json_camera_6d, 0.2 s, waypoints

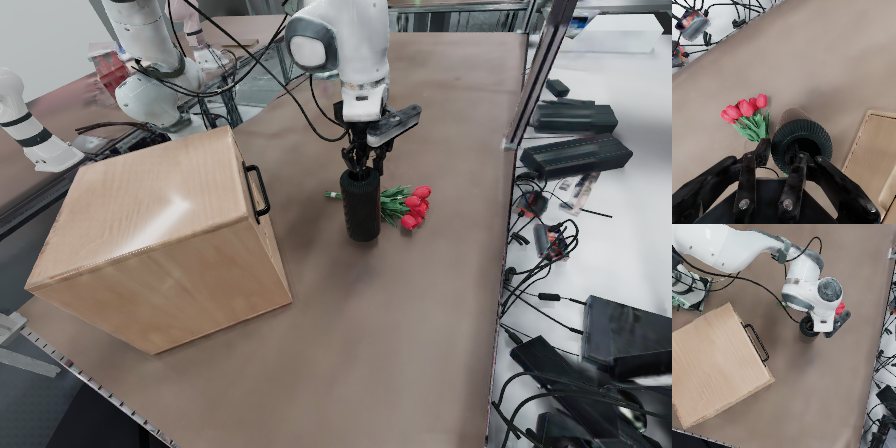R 85 -118 682, 14 64 75, -79 53 -31, 23. Camera 652, -12 -66 -74
{"arm": {"position": [0.085, -0.118, 0.682], "rotation": [0.598, 0.550, -0.584, -0.789, 0.533, -0.306], "gripper": 0.023}}

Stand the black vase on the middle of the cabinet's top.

{"arm": {"position": [0.055, -0.163, 0.643], "rotation": [0.597, 0.552, -0.583, -0.790, 0.533, -0.303], "gripper": 0.000}}
